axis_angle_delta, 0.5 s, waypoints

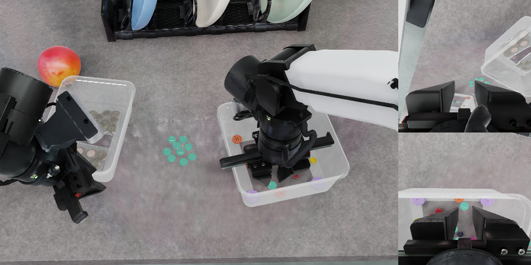R 238 -106 28, -5 -1 -100, -22 98 0, 20. L 200 157 113, 22 -41 -88, 88 47 0, 29. Camera -116 -11 717, 54 3 -84, 0 -100 -3

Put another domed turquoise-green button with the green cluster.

right position: 0.0 -0.2 -1.2; rotation: -0.59 -0.80 0.09 0.4; gripper: 1.9
left position: 0.1 0.0 0.0; rotation: 0.32 -0.34 -0.88 0.9; gripper: 2.8
